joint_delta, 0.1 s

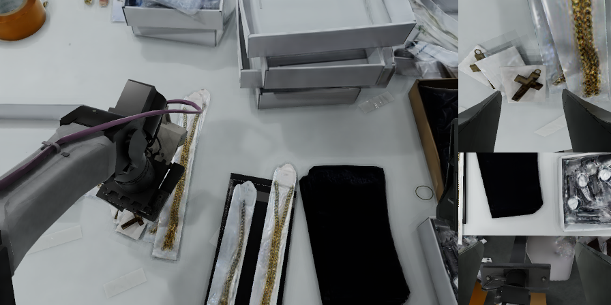R joints -10 86 111 -88 -5 -10, 274 -270 304, 45 1 -89, 3 -100 1, 87. L joints -13 111 79 -51 0 8, 340 155 39, 12 -3 -99, -36 -93 -2, 57. Camera 108 -15 703, 47 3 -88, 7 -100 0

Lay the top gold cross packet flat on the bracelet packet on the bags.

L509477486507502509501
